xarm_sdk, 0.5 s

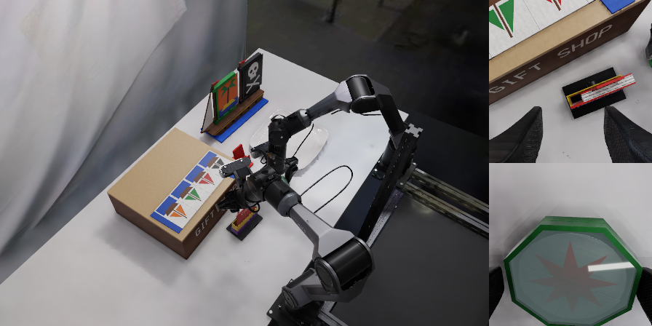R 278 -3 21, -9 11 -99, -38 -92 -7, 99. L 264 208 200, 42 -15 -89, -44 -90 -6, 47. Camera -109 693 1158, 36 -49 -79, -81 -59 0
right.set_servo_cartesian([278.4, -3.4, 21.5, -176.0, 7.5, -22.2])
right.set_gripper_position(841)
left.set_servo_cartesian([264.2, 207.5, 200.3, -176.4, -26.3, -27.6])
left.set_gripper_position(402)

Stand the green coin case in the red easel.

right.set_servo_cartesian([274.6, -2.8, 14.2, -180.3, 8.0, -22.2])
right.set_gripper_position(740)
left.set_servo_cartesian([264.0, 207.7, 200.5, -176.3, -26.3, -27.6])
left.set_gripper_position(396)
